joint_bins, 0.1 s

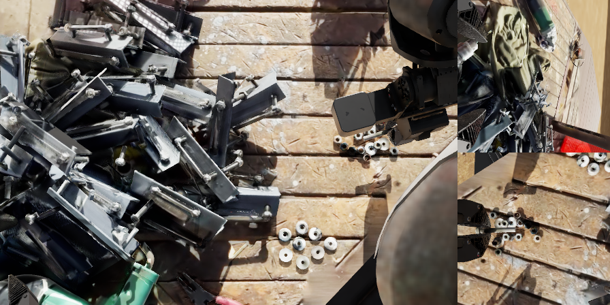R joints -38 -44 88 -118 -90 67 -52, 137 -143 54, 0 0 -100, 87 -49 0, 7. L joints 15 10 42 -110 -13 29 -68, 375 445 199, 74 -32 -59, -39 -92 2, 92. Camera 152 207 1018, 14 -14 -98, -70 -71 0

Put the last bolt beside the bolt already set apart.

128 127 128 128 128 127 128 0 128 128 128 128 128 128 128 255
